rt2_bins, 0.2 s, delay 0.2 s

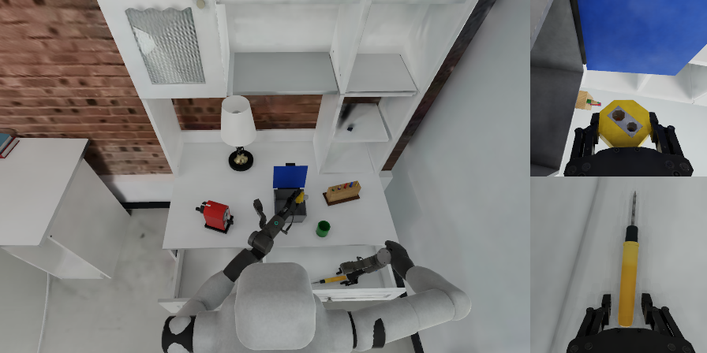R 265 -332 -130, -8 56 -82, 97 24 7, 37. L 525 -138 148, 78 -63 -4, 13 10 99, 54. Camera -96 25 1195, 57 -2 -82, -2 -100 1

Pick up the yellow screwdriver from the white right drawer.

0 126 138 134 128 128 128 122 128 128 128 128 128 128 207
